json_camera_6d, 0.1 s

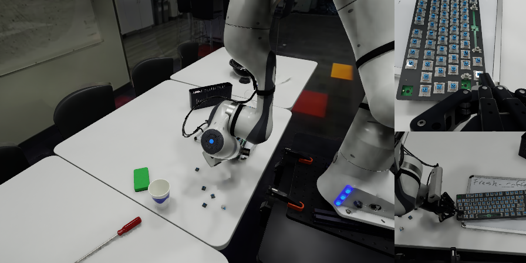R 168 79 930, 38 14 92, 90 18 -40, 2. Camera 689, -2 -80 -60
{"arm": {"position": [0.168, 0.079, 0.930], "rotation": [0.218, -0.974, 0.061, 0.900, 0.177, -0.399], "gripper": 0.002}}

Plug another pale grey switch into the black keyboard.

{"arm": {"position": [0.169, 0.084, 0.933], "rotation": [0.228, -0.972, 0.059, 0.898, 0.187, -0.399], "gripper": 0.000}}
